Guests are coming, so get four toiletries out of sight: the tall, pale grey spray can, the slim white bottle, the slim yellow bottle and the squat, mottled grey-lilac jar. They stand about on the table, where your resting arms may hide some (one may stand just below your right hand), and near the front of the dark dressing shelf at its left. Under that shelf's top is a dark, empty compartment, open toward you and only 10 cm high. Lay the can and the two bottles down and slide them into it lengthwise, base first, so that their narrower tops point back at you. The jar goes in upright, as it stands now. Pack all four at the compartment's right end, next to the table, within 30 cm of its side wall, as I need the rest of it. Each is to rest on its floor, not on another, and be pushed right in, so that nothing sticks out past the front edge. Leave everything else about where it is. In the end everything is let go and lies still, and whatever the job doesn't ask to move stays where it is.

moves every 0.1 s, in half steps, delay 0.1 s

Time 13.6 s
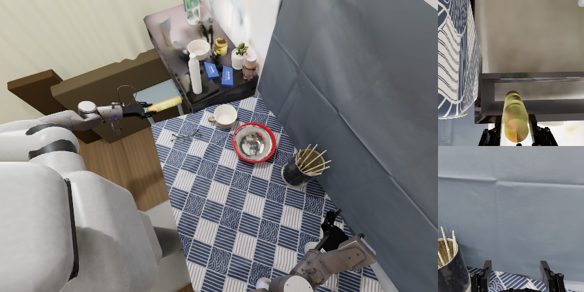C567 R590651256577530557559501419070e479675186 L422708386577548543451500587038e339629301

L502504496
L500504496
hold
hold
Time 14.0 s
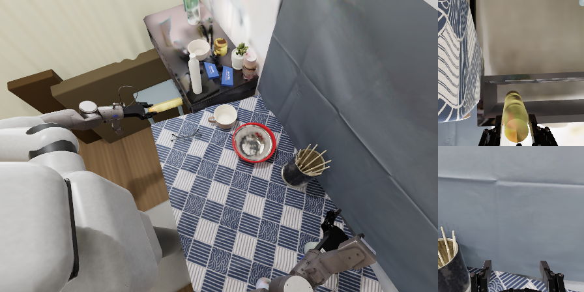C567 R590651256577530557559501419070e479675186 L423709385577548542452499588038e339628304

hold
L514502504
L524504510
L546506520502502496490
L560510527502500495490
L553508523e517508551
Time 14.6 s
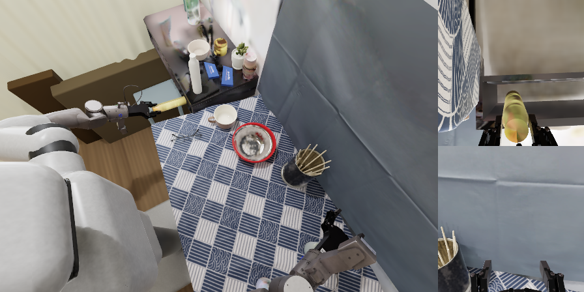C567 R590651256577530557559501419070e479675186 L430710389578546543452499588038e341630309

L554508522502502496490e519504556
L559514524502504496490
L558510523
L560508527502500495490
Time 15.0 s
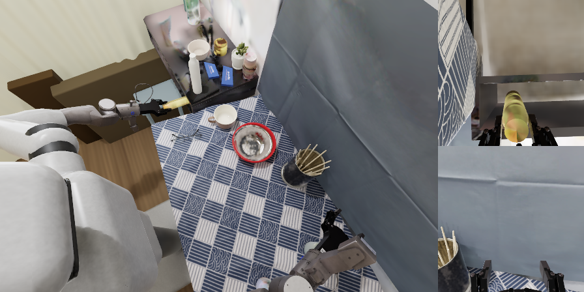C567 R590651256577530557559501419070e479675186 L441712394579544542453500588038e346634318

L564510528e534522548
L559508526502500496490e532514547
L561506525502502495490
L562512527
